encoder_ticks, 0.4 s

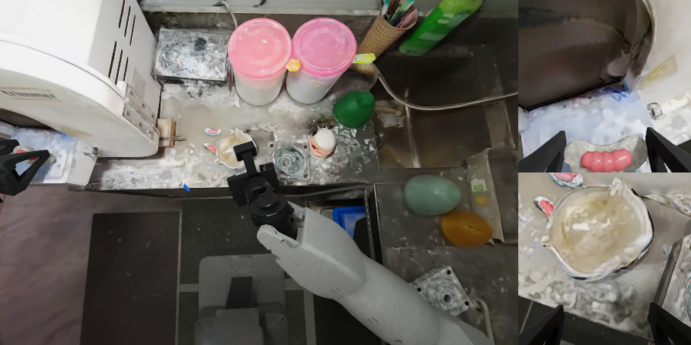R joints -28 -36 50 109 -93 -50 -59, 563 -58 78, 50 19 -84, 31 -95 -3, 68. L joints 42 81 -57 -112 85 32 -9, 597 358 214, 67 -28 -68, -37 -93 1, 63. Torso joints -204. Base. Head -8 48. Camera 483 -61 589, 16 -5 -99, -3 -100 4
1730,1642,2614,3291,994,1482,1373,68,2531,2970,1399,774,3017,2413,1942,63,-204,0,0,2048,1958,2597

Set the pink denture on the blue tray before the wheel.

1609,1602,2773,3275,924,1578,1374,69,2531,2968,1396,778,3017,2422,1937,52,-199,0,0,2048,1958,2597
